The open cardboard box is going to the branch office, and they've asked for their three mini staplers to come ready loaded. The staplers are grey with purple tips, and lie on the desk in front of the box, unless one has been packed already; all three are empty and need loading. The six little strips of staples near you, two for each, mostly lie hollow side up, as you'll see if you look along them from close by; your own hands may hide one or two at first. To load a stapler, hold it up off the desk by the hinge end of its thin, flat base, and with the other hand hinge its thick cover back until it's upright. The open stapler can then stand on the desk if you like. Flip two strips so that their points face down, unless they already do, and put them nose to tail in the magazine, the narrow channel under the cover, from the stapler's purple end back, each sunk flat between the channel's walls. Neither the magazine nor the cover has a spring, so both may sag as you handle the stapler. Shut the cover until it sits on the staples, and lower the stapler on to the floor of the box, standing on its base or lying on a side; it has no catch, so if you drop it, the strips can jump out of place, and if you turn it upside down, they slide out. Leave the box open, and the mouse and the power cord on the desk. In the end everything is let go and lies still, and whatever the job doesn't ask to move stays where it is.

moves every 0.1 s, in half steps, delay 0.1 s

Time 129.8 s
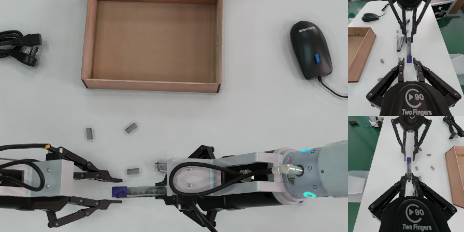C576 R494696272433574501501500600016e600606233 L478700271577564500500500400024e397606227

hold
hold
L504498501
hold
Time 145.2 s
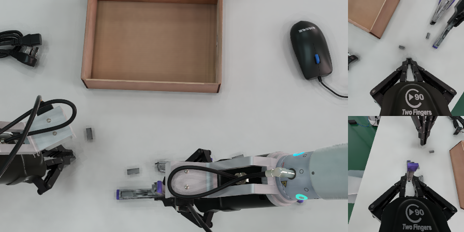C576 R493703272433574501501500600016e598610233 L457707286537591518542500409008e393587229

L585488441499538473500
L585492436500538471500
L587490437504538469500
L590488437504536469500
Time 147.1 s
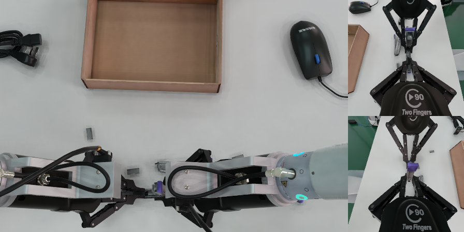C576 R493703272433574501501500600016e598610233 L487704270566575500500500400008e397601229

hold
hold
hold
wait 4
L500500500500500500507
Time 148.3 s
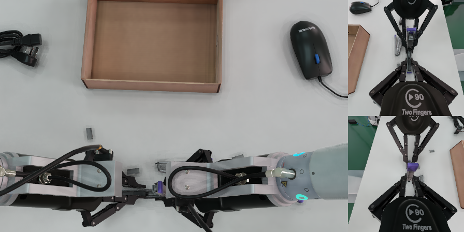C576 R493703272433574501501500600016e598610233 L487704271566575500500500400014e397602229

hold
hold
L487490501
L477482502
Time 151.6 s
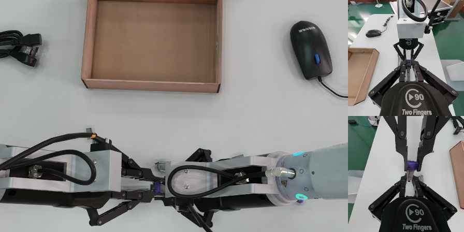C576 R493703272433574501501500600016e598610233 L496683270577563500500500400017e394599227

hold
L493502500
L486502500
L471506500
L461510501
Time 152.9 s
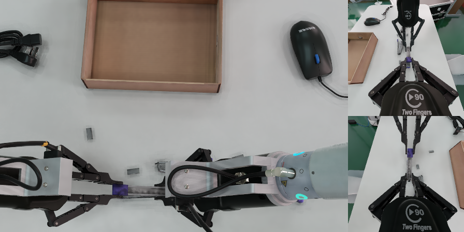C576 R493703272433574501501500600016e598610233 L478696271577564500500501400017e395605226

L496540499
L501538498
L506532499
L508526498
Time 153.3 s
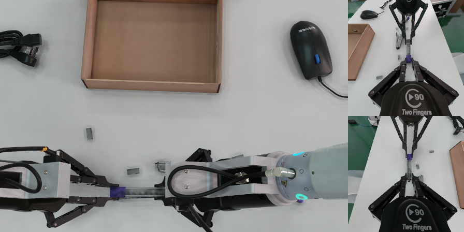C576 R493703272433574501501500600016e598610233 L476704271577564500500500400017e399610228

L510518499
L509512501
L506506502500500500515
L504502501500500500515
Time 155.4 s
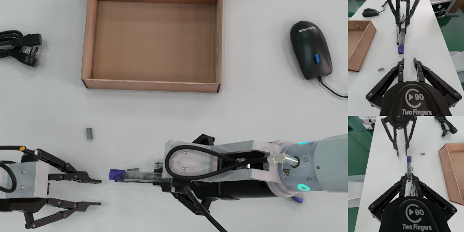C576 R493694279434575507513501599016e599604235 L469702270577564500500500400032e401610229

R499460585505528496490
R498464587503530495490
R495468590504530498490
R494470592506530499490
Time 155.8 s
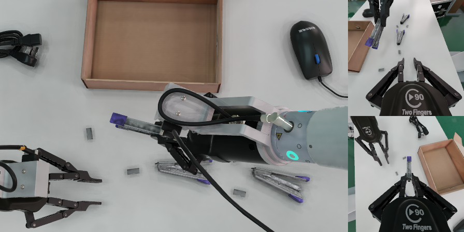C576 R493686297439576522535501594016e597598239 L469702271577564500500500400032e401610229

R497480592506530499490
R495484595506530499490
R495492595504530501490
R493496594506530502490e455514521 Le507498507
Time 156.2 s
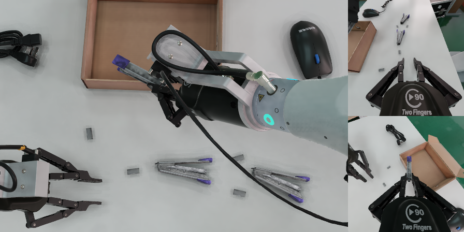C576 R493683316446575538557500582016e591595243 L469702271577564500500500400032e401610230

R494504592506532502490e452524519 Le507498507
R492512588505530503490
R492522585507528504490
R490528584507528504490
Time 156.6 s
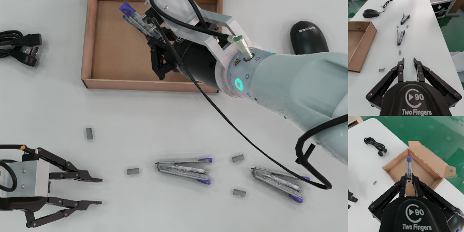C576 R493683336455572552576499566016e581598247 L470702271577564500500500400032e401609230

R490522544503514502490
R489506509
hold
R503500502
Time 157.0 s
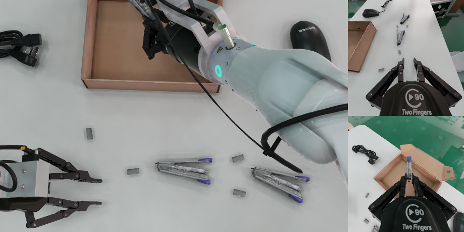C576 R492687344459571558581500559016e575602248 L469702271577564500500500400032e401609230

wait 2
R502520501
R502540501
R501556498
R499556497
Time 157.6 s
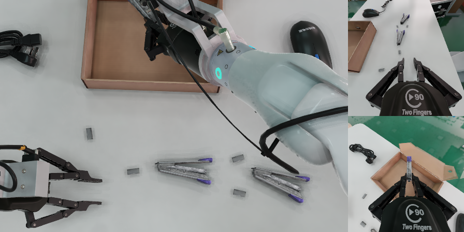C576 R492691345459570558581500558016e574605247 L469702271577564500500500400032e401609230

R499554497
R499552497
R498538496500500500508
R496526495
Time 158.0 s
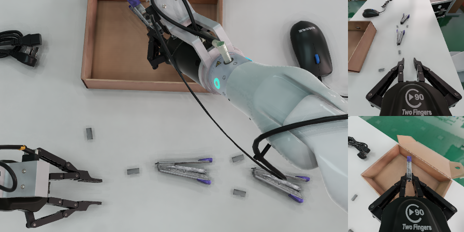C576 R492701345459570558581499558016e571611246 L469702271577564500500500400032e401609230

R499520494
R504522493
R506524492
R507524493
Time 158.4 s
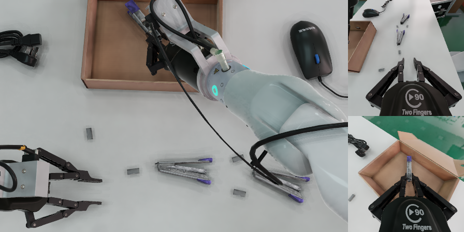C576 R492704344458570558581500558016e571613245 L469702271577564500500500400032e401609230

R509522494
R508516496
R505510496498500499514
R504508498498500499508
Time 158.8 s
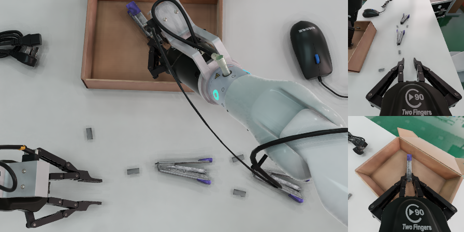C576 R492707344458570558581500558018e571615244 L469702271577564500500500400032e401609230

R504506498
R501504498
hold
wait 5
R503478495 L535500509501504510519
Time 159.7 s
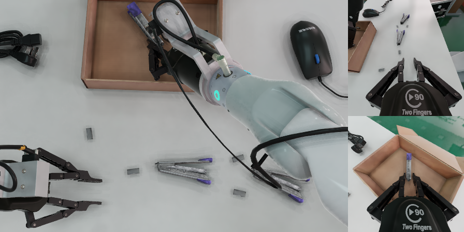C576 R493708343459570558581500558024e571614244 L469702271577564500500500400032e401608230

R508456488 L572498519501506520519
R516444494 L586488530506508523512
R524444497 L578492535507508526500
R539444463486506510515 L586492533507510526500
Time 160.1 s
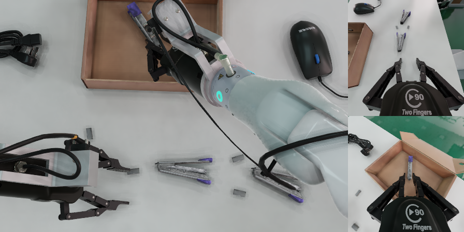C576 R493700340458571557581501559024e577610244 L483703274567574497498498400050e401601233

R554442433471512522515 L593490530508512524500
R573450421462518525511 L594490528506512523500
R576456418459518526500 L595490527503512524500
R570460412455518525500 L562492515503510514500
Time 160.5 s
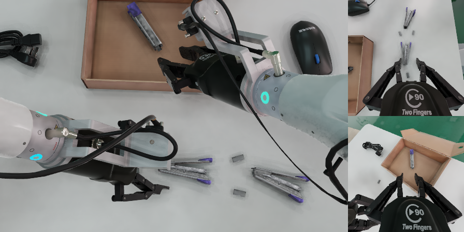C576 R501690325451575545583524550039e591603241 L499702280552585496494499400050e415592245

R569466409453520524500 L529494500502508504500
R565472409452520521500e549490465 L498504496
R567478405452518519500e540494469
R565488402450518517500
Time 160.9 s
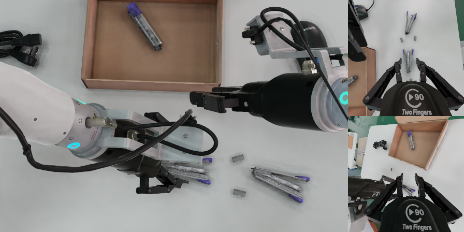C576 R514684306443578525582551526040e602598235 L505701281549587495491500400050e424589249

R563492400450518515500
R562498402449518512500
R559506403449518512500
R536506442470510506500
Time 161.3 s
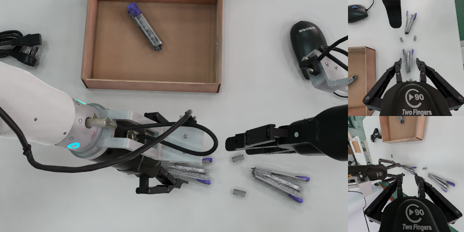C576 R527684285437577504577564494040e606597232 L505701281549587495491500400050e424589249

R510502481492502502500
R496496499
hold
hold
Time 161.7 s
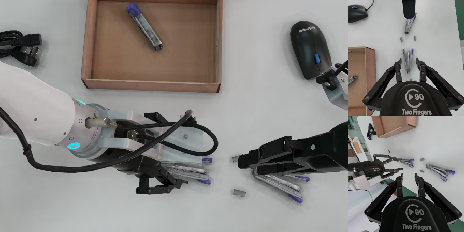C576 R530685279435576499576564487040e606597231 L505701281549587495490500400050e424589249

hold
L503514502
L505530503502502501500
L509530501
L510524499
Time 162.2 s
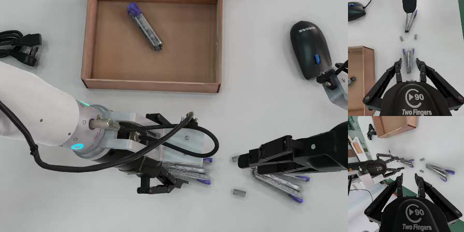C576 R530685280435576499576564487040e606597231 L505704281548587495490500401050e425591249

L509522501
L507522500
L507516500
L504510501
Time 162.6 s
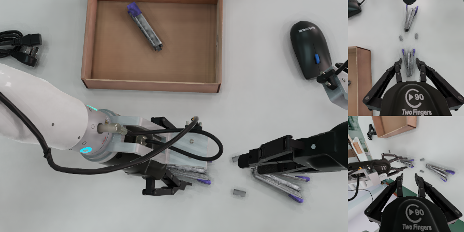C576 R530685280435576499576564487040e606597231 L507709281548587495489500401050e427594249

L502506501500500500461
L501502503500500500461
L502500501500500500472
L503500499498498499491
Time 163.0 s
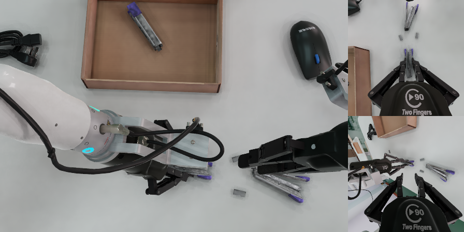C576 R530685280435576499576564487040e606597231 L507710281548588495489501401018e428595250

L502500501498498499495
L502500501500500500495
L500500500500500500495
L500498500500500500505
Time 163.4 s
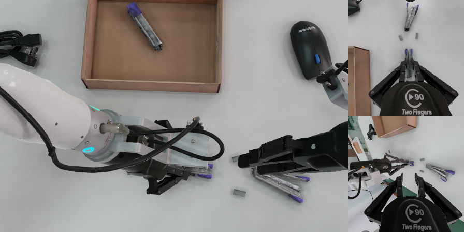C576 R530685280435576499576564487040e604597233 L507710281548587495489500401016e428595250

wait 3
R471484497489492505500 L500484500
R442468498481484511500 L500470500
R440470496486488510500 L501472506523534498500
R459482492492494504500e446488534 L501480506542568499500
R484494495 L501484506546578499500
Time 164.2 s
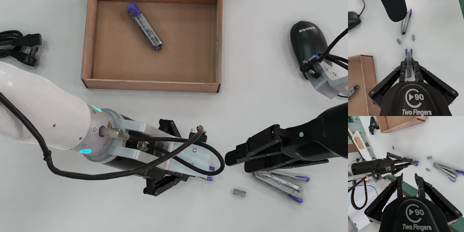C576 R523681280432573490573567486040e591595243 L507706281548588495471511405016e427592250

L503484507546578499500
L502486504545578501500
L501486506547578502500
L503484507547580502500e495506497
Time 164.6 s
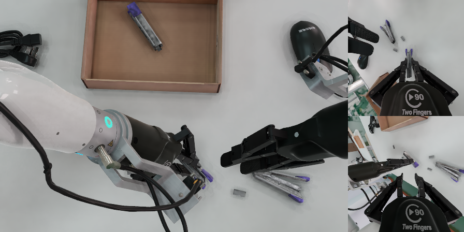C576 R523681279432573489573566486040e590594244 L508703282546589498424538447016e426591249

L503484507544580503500e497508498
L502490501543578504500
L504492498543580504500
L505486503543580504500
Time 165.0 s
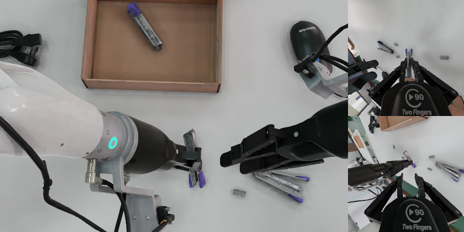C576 R522681279432573489573566486040e590594244 L509700283543590501411543515016e425591249

L503484507542580506500
L504484505541580508500
L507484504541580508500
Re502488501 L508484503539582506500
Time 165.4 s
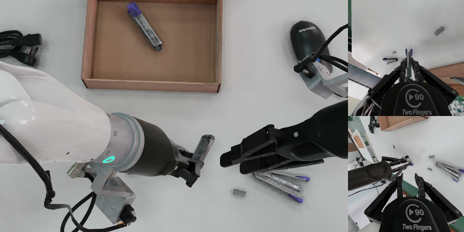C576 R522681279432573489573566486040e590594244 L510697284540592503438524575016e426590250

Re502488501 L505484503539582506500e504504501
R498496506 L505484503539582509500e504502501
R499498504 L504490501539582509500
L506488499537584510500
